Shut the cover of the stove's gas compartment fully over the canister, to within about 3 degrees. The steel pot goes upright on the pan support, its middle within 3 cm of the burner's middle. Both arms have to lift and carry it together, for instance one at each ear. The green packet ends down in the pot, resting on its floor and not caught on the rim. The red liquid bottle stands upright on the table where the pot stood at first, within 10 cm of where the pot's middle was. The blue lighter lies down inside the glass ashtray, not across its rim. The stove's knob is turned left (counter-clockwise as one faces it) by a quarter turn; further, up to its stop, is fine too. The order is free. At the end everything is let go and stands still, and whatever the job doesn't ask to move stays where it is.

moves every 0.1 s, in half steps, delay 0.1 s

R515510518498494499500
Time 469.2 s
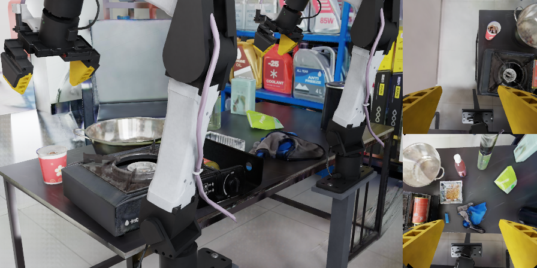C517 R551535569465588531570502572094 L433535442464588532568501573094

R530520536499490497500
R541530549498484496500
R540534551498476496500
R538532554499470497500
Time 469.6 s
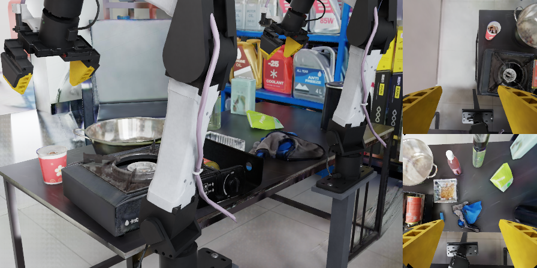C517 R557538575468590530570502571094 L433535442464588532568501573094

R537530553500468500500
R536530555502468501500
R533528556503468502500
R529528558503468502500
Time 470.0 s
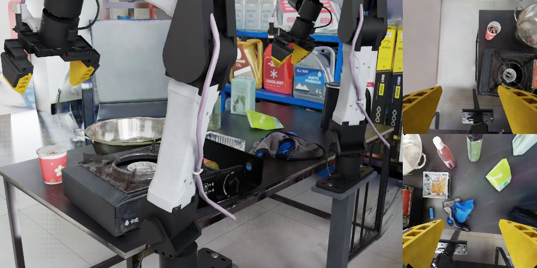C517 R566545583468592523564502577094 L433535442464588532568501573094

R528526564506468501500
R523524568508470502500
R522522570510470503500
R520526569508472502500
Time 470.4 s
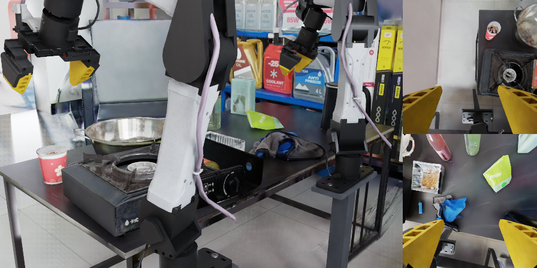C517 R572552591468593517556504583094 L433535442464588532568501573094

R518530570508472502500
R514532572508474502500
R511534573508476502500
R510536572508478502500
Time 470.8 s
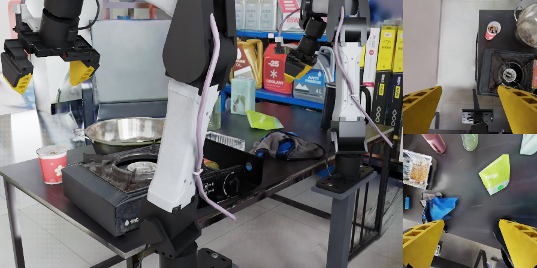C517 R576559601468594513546504589094 L433535442464588532568501573094

R508538571508478502500
R505540572507478504500
R505542572507480504500
R502544573505480503500
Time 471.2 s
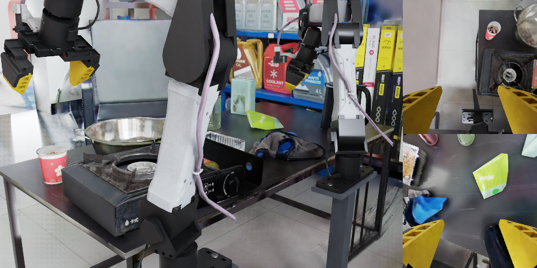C517 R578568613468594509537503593094 L433535442464588532568501573094

R502544573506482501500
R502546570506482501500
R504548566503482502500
R506550566503482502500
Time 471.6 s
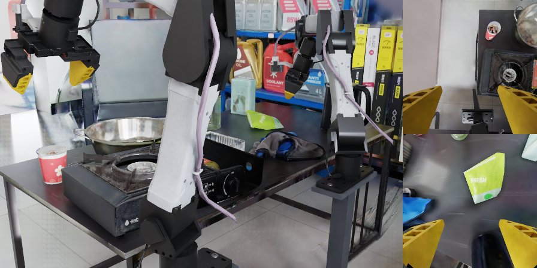C517 R578577624468594507529502596094 L433535442464588532568501573094

R507554564503482499500
R506536542503488502500
R504538534504490500500
R502534529504492500500
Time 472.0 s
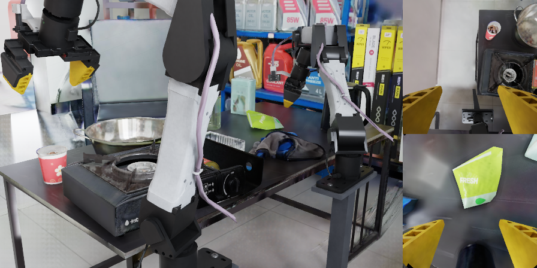C517 R578586632468595504522504597094 L433535442464588532568501573094

R502538533504492500500
R501532526503494502500
R501530519503494502500
R498524515506496501500
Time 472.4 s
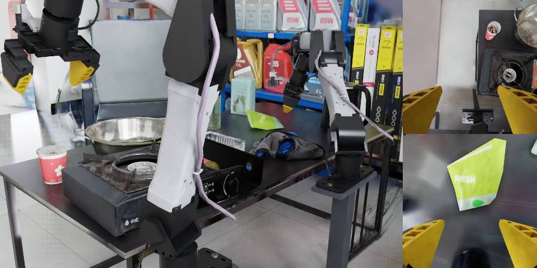C517 R578591635468595503520504598094 L433535442464588532568501573094

R499526511
R498528499
R497518498
R496514502
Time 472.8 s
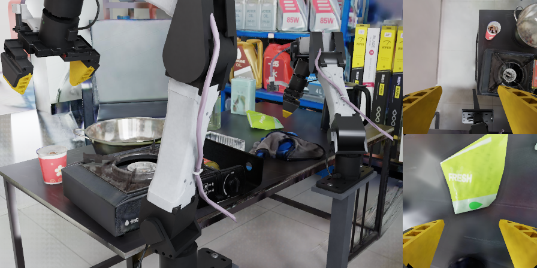C517 R578596636468595504520502598094 L433535442464588532568501573094

R497514501
R499510502
R499504502
R499498502
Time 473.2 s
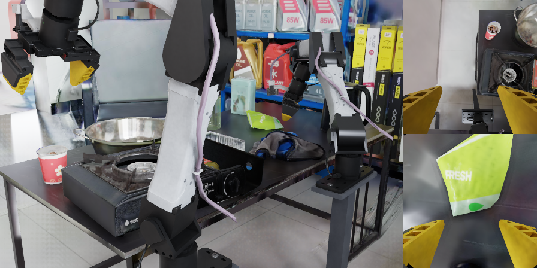C517 R578599636468595504520503598094 L433535442464588532568501573094

R499496502
R499496502
R499494502
R498494503
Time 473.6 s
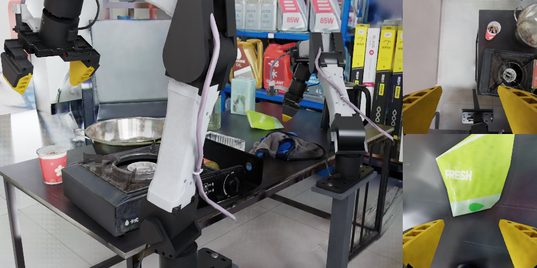C517 R578599636468595504520503598094 L433535442464588532568501573094

R499494502
R499492502
R499492502
R497492501
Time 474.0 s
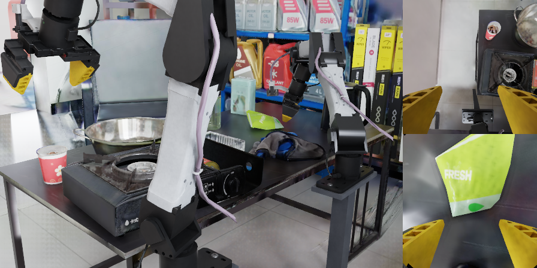C517 R578600636468595504519502598094 L433535442464588532568501573094

R497492501
R499492502
R499490502
R499490502
R499492502
R499492502
R497494501
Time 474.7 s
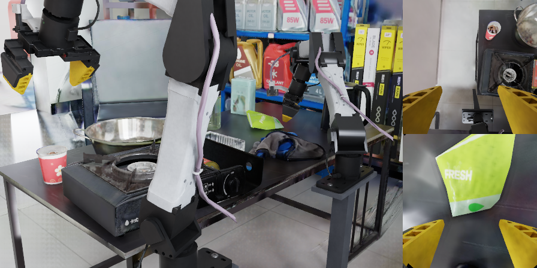C517 R578600636468595504519502598094 L433535442464588532568501573094

R497496501
hold
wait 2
R499514502
R498528503
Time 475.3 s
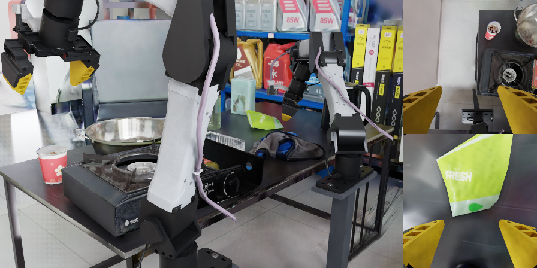C517 R578599636468595505519501598094 L433535442464588532568501573094

R495540501
R491544495494502499500
R491536495493502501500
R484534496493502501500
